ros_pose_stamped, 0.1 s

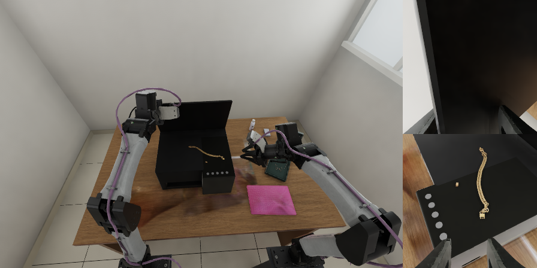R 332 -122 300, 36 77 -53, 91 -43 -1, 26. L 522 236 415, 91 1 -40, -40 0 -91, 41. Camera -80 76 898, 67 -3 -74, -6 -100 -1
right_pose: {position: {x: 0.3320, y: -0.1218, z: 0.3000}, orientation: {x: -0.740, y: -0.468, z: -0.407, w: 0.262}}
right_gripper: {position: 0.0259}
left_pose: {position: {x: 0.5222, y: 0.2364, z: 0.4150}, orientation: {x: -0.593, y: 0.592, z: -0.384, w: 0.388}}
left_gripper: {position: 0.0406}

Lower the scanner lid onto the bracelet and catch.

right_pose: {position: {x: 0.3318, y: -0.1217, z: 0.2999}, orientation: {x: -0.740, y: -0.468, z: -0.406, w: 0.262}}
right_gripper: {position: 0.0266}
left_pose: {position: {x: 0.5243, y: 0.2374, z: 0.4181}, orientation: {x: -0.591, y: 0.589, z: -0.389, w: 0.391}}
left_gripper: {position: 0.0395}
